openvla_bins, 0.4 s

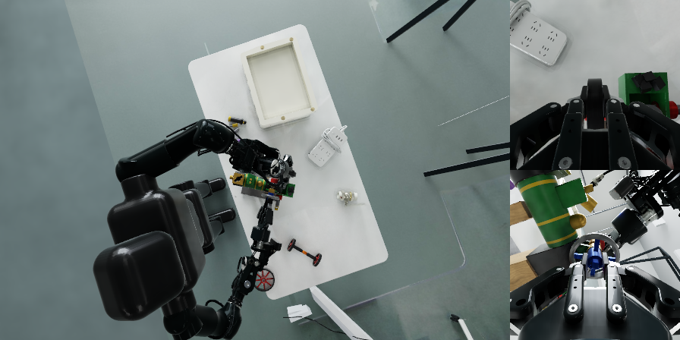R 58 126 1211, 25 -97 3, 28 5 -96, 24. L 152 15 1254, 45 14 88, -24 97 -3, 21. Camera 1414, 0 -4 -100

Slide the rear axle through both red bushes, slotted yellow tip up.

128 128 128 128 128 128 55 127 131 127 128 128 128 0
